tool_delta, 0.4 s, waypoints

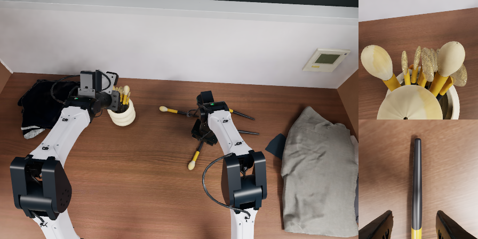R 115 854 369, -4 100 4, 91 5 -42, 39. L -234 746 498, 15 75 65, 98 -2 -20, 13. Camera 903, 2 88 47, 100 -2 0

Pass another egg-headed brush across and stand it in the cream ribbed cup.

R494503527494497499501 L486498502501500501496
